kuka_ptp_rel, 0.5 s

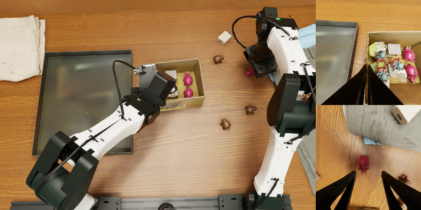R joints -6 133 111 -67 9 67, 447 -320 58, 1 -15 -99, -96 -29 3, 58. L joints -38 99 59 -18 -26 -33, 369 61 90, 65 5 -76, 6 -100 -1, 5. Camera 17 29 898, 34 0 -94, -2 -100 -1

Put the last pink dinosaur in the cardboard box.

R: PTP_REL {A1 0.05, A2 0.09, A3 0.11, A4 -0.04, A5 0.02, A6 0.24}
R: GRIP(58.8)
L: PTP_REL {A1 0.00, A2 0.01, A3 0.00, A4 0.00, A5 0.06, A6 0.00}
L: GRIP(0.0)
